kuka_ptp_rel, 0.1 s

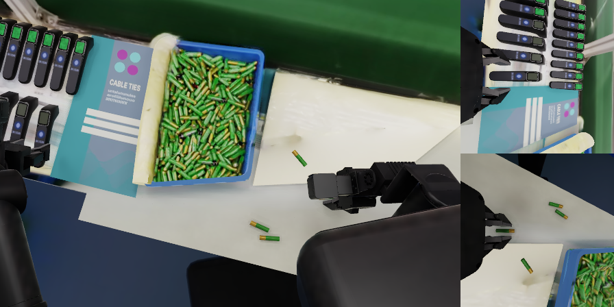R joints 1 -45 53 -133 31 66 58, 227 -122 28, 4 29 -96, 99 -11 1, 23. L joints -5 39 6 -85 -9 53 -54, 444 509 52, 43 -15 -89, -34 -94 -1, 53. Camera 152 117 941, 22 -4 -97, -18 -98 0

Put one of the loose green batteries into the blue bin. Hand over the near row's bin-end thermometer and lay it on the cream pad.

R: PTP_REL {A1 0.26, A2 0.14, A3 -0.19, A4 0.66, A5 -0.21, A6 -0.65, A7 -0.46}
R: GRIP(22.6)
L: PTP_REL {A1 -0.36, A2 -0.53, A3 -0.26, A4 1.82, A5 -0.07, A6 -1.58, A7 0.71}
L: GRIP(53.1)
